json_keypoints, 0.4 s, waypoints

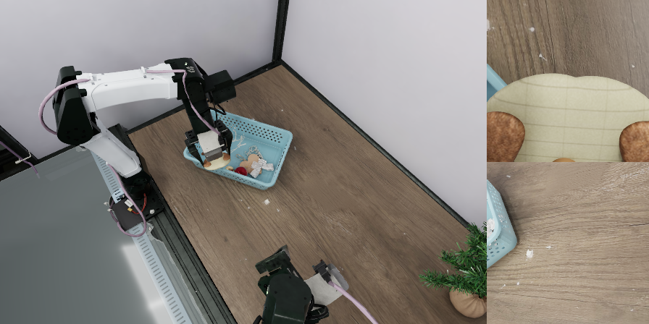R 189 -173 242, 69 40 -60, 10 -88 -46, 94. L 215 185 171, -3 -47 -88, -98 18 -6, 72. Camera 29 -214 832, 31 44 -84, 82 -57 0
{"right": {"points": [105.8, -220.6, 314.1, 183.0, -122.8, 268.0, 194.5, -223.2, 215.3]}, "left": {"points": [218.8, 240.8, 277.0, 169.6, 192.7, 168.4, 260.4, 176.5, 173.8]}}

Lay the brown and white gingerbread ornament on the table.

{"right": {"points": [105.8, -220.6, 314.2, 183.1, -122.8, 268.2, 194.6, -223.2, 215.4]}, "left": {"points": [142.2, 186.8, 272.8, 94.5, 164.9, 156.4, 177.4, 138.0, 160.2]}}
